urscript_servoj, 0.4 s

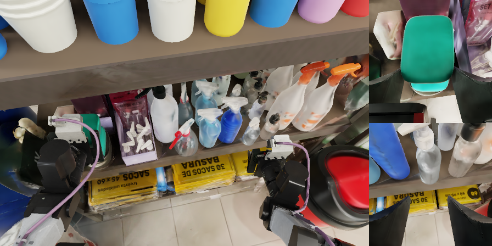R joints -15 82 15 47 -21 -7, 346 -262 77, 94 13 -31, 13 -99 -1, 57. L joints 2 53 25 6 -7 0, 315 265 151, 91 16 -38, 16 -99 -5, 70. Camera 20 -30 816, 49 1 -87, 6 -100 2
servoj([-0.2626, 1.4238, 0.2631, 0.8174, -0.3737, -0.1209]) # right
rq_move(87) # right
servoj([0.0420, 0.9206, 0.4341, 0.0969, -0.1279, 0.0058]) # left
rq_move(50) # left

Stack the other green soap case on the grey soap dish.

rq_move(86) # right
servoj([0.0461, 0.9570, 0.3919, 0.1496, -0.1190, -0.0048]) # left
rq_move(168) # left
